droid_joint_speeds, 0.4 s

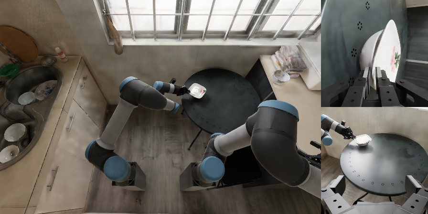R joints -297 -81 89 -42 -58 -160, 84 -670 1085, 79 39 -47, 44 -90 0, 85. L joints -214 -29 89 -202 -131 -64, 635 -202 758, 14 -88 -45, 7 -45 89, 8. Camera -132 14 1828, 50 1 -87, 1 -100 0

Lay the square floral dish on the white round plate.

[0.00, 0.00, 0.00, 0.00, 0.00, 0.00, 0.00, 0.00, -0.21, 0.06, 0.15, 0.00, 0.00, 1.00]
